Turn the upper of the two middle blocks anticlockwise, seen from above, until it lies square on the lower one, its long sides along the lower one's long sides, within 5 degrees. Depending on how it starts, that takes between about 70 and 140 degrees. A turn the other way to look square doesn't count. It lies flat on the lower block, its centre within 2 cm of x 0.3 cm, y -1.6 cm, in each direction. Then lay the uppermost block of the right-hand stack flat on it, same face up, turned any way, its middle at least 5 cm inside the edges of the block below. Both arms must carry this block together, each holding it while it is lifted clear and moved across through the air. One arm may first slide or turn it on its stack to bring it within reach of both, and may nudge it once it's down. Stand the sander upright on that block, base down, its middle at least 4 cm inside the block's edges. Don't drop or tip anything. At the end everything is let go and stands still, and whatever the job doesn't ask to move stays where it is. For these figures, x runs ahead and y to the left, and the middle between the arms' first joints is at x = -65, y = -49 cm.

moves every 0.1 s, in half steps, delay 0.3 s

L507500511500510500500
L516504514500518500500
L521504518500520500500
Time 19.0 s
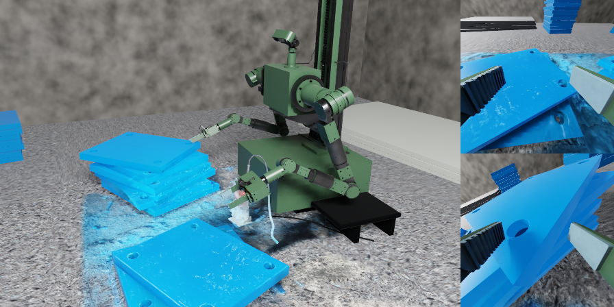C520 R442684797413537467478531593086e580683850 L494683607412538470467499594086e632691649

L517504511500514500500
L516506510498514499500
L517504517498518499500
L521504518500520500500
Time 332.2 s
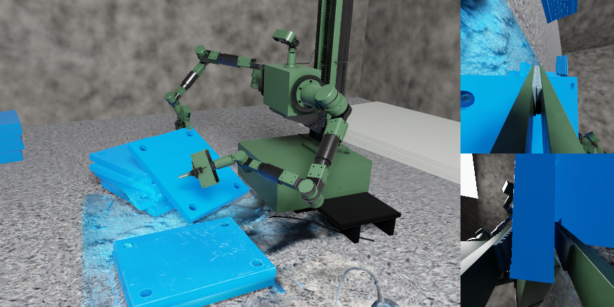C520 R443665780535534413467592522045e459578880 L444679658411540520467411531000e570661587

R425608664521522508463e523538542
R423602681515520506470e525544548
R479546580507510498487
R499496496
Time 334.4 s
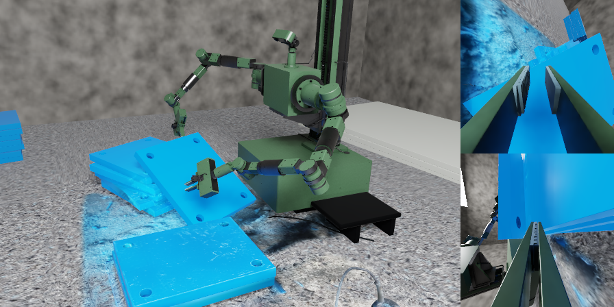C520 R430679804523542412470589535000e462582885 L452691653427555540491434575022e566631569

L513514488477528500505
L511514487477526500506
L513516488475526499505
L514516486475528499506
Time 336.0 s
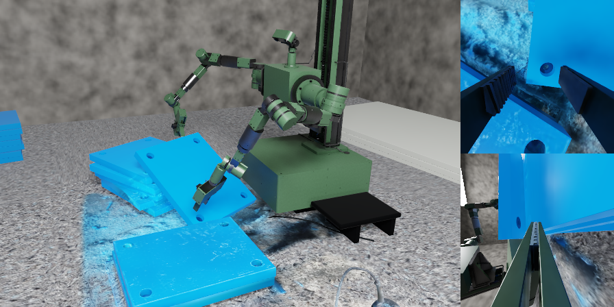C520 R430679804523542412470589535000e462582885 L467709643463586534560494580058e534582584

L497520503496506499500
L497518503496504501500
L497516503
L497514503
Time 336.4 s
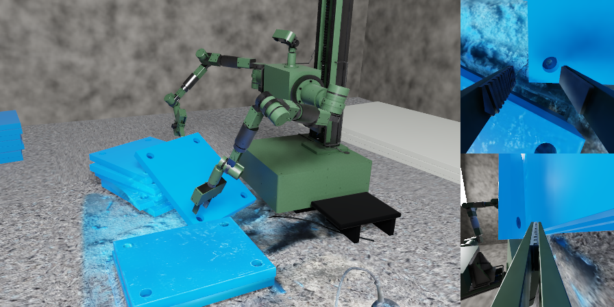C520 R430679804523542412470589535000e462582885 L465713644465588532564498577058e530581589

L497514503
L495510502
L497510503
L497508501
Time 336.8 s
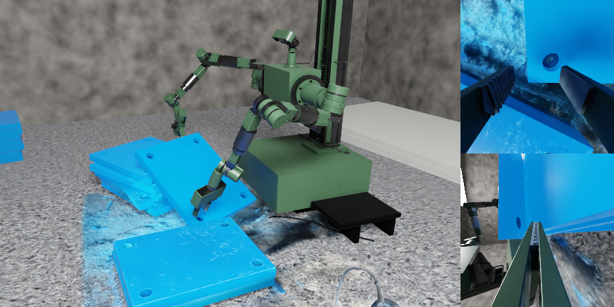C520 R430679804523542412470589535000e462582885 L465716644465588531565498576058e528584590

L497508501
L496508501
L497508503
L497508501
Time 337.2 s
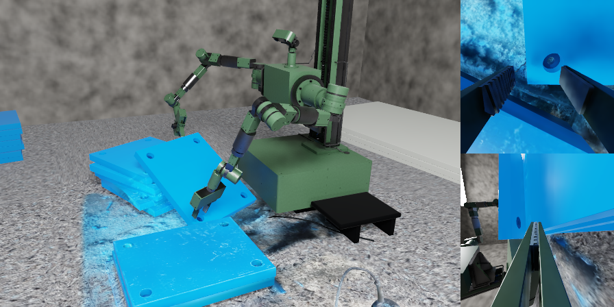C520 R430679804523542412470589535000e462582885 L464718645465588531565499576058e528586591

L500506500
L499504502
L497506501
L496508501
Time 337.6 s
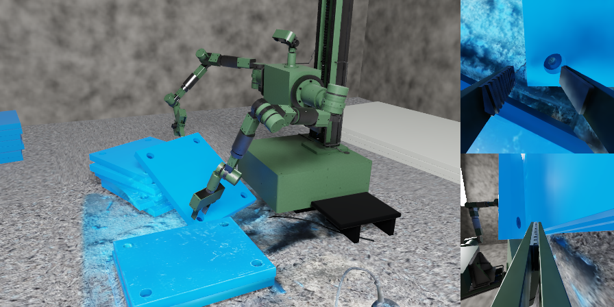C520 R430679804523542412470589535000e462582885 L464720645465588531565499576058e527587591

L496508501
L497506503
L499504502
hold
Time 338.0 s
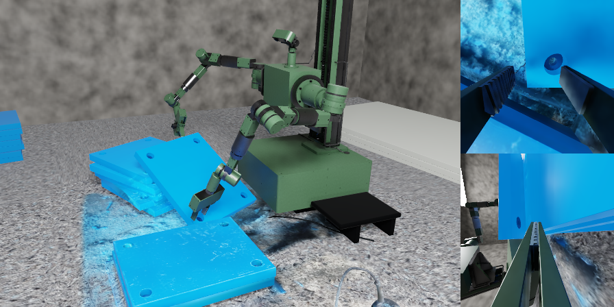C520 R430679804523542412470589535000e462582885 L463721646465589531565499576058e526589592

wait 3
L495508502
L492514505
L493514506
L493512506
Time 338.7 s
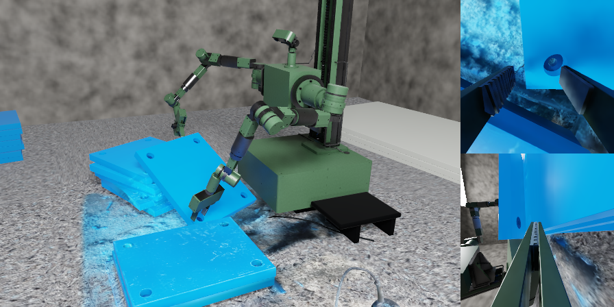C520 R430679804523542412470589535000e462582885 L463723646465589531565499576058e526590592

L493512506
L494512504
L494510504
L494510504
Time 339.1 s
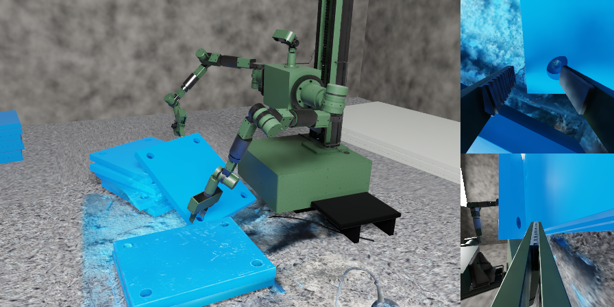C520 R430679804523542412470589535000e462582885 L461725647465589531565499576058e525592594

L496508505498502499500
L497508503
L497506503
L497506503
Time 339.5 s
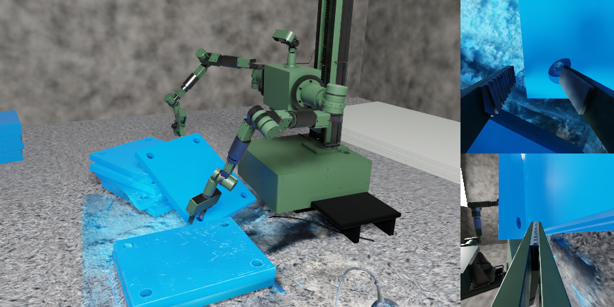C520 R430679804523542412470589535000e462582885 L460727648465589531566500575058e523594595

L497508503
L497506503
L497508503
L494510504
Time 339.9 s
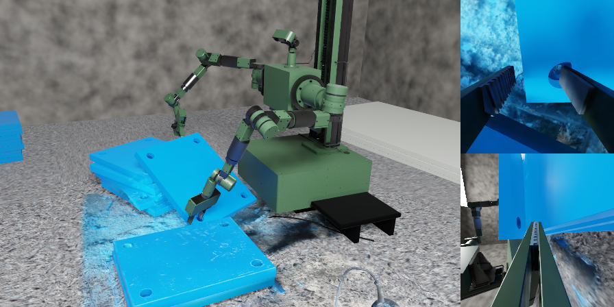C520 R430679804523542412470589535000e462582885 L459728649466589531566500575058e523595596

L496512505
L500500500500500500500
L500500500
L494506511
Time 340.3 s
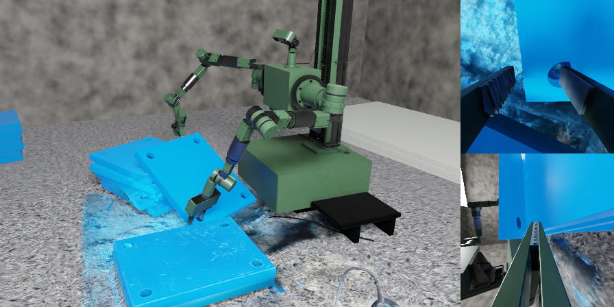C520 R430679804523542412470589535000e462582885 L459728648466589531567500575058e523595596

L504498506
L504492512
L505492504
L501496498
